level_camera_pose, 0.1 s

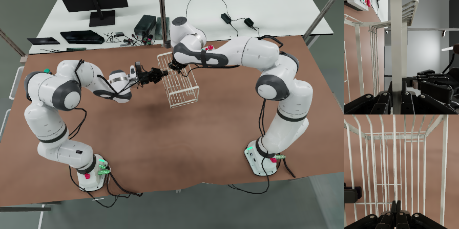R 23 939 756, 0 100 0, 97 0 26, 3. L -58 954 756, 96 0 26, 0 -100 0, 14. Camera 1229, -2 90 44, 100 2 0
R506735439500600500597500526003 L485739439596500526500400500014

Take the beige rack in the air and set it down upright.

R506734439500600500596500527043 L485739439596500526500400501000
